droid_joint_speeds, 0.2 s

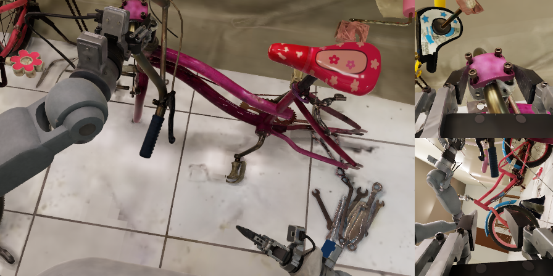R joints -66 52 -22 61 87 -13 -85, 241 -74 250, 30 90 31, 24 24 -94, 36. L joints 32 -33 13 -120 -74 25 -48, 607 228 508, 93 -3 -36, -7 -99 -8, 57. Camera 109 -14 1196, 34 6 -94, 18 -98 0

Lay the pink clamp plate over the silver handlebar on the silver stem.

[0.00, 0.00, 0.00, 0.00, 0.00, 0.00, 0.00, 0.65, 0.00, -0.01, 0.08, 0.04, 0.05, -0.08, 0.01, 0.84]
